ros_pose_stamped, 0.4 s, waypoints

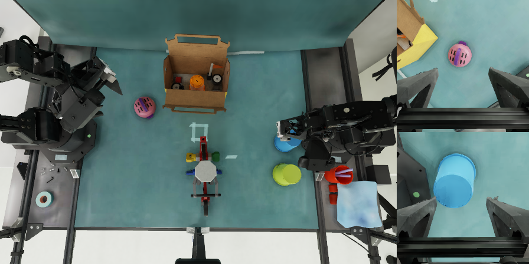R -11 -306 109, 1 -1 -100, 3 100 -1, 65. L 37 228 274, -1 -30 -95, -68 70 -22, 66. Camera -152 -1 784, 21 0 -98, 0 -100 0
right_pose: {position: {x: -0.0114, y: -0.3063, z: 0.1094}, orientation: {x: 0.014, y: 1.000, z: -0.005, w: 0.003}}
right_gripper: {position: 0.0650}
left_pose: {position: {x: 0.0371, y: 0.2283, z: 0.2744}, orientation: {x: 0.359, y: -0.921, z: 0.141, w: 0.058}}
left_gripper: {position: 0.0663}

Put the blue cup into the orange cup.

right_pose: {position: {x: -0.0173, y: -0.3167, z: 0.1006}, orientation: {x: 0.009, y: 1.000, z: -0.009, w: 0.004}}
right_gripper: {position: 0.0664}
left_pose: {position: {x: 0.0371, y: 0.2283, z: 0.2744}, orientation: {x: 0.359, y: -0.921, z: 0.140, w: 0.058}}
left_gripper: {position: 0.0666}
